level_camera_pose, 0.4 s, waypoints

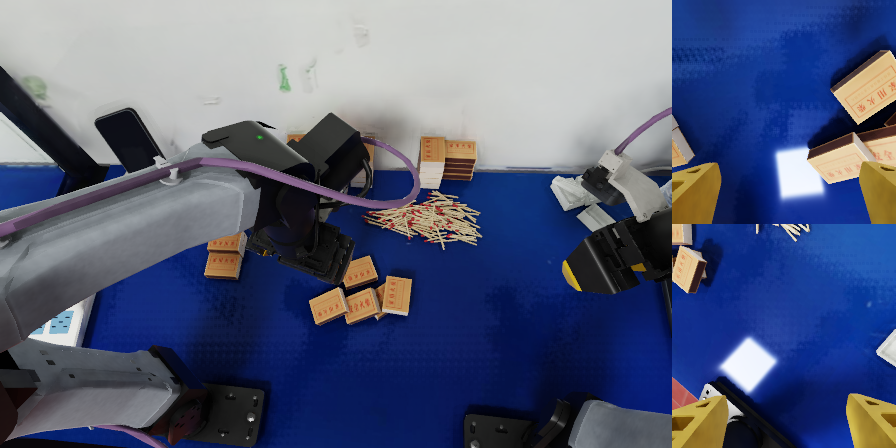R 263 480 182, -42 90 5, 85 37 38, 61. L -80 532 227, -1 99 11, 92 5 -38, 73. Camera 619, -6 89 46, 100 7 0
R566620295458590505585537538061 L480633307499599511592505462073

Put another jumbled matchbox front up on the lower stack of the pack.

R563618294450587504580544540062 L501631300524597508523502403072
